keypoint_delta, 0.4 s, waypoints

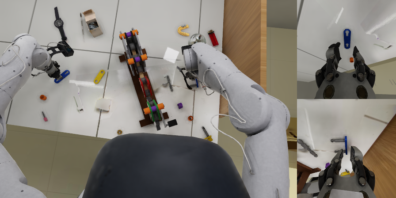R 216 990 312, 17 99 3, 98 -17 14, 22. L -405 978 326, -1 100 0, 67 1 -74, 38. Camera 1030, 0 98 21, 100 0 0

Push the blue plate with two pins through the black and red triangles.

R501510500505499501496501499 L500500500503500496497500503
